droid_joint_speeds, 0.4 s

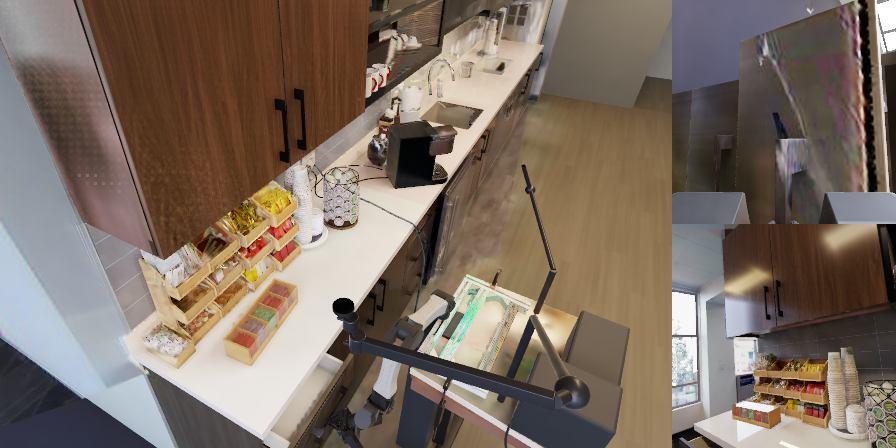R joints 85 167 90 36 42 -44, 182 494 -114, 71 50 -49, 55 4 84, 10. Camera -288 1159 1369, 45 -67 -60, -83 -56 0

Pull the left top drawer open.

[0.05, -0.01, -0.01, -0.03, 0.03, 0.04, 1.00]
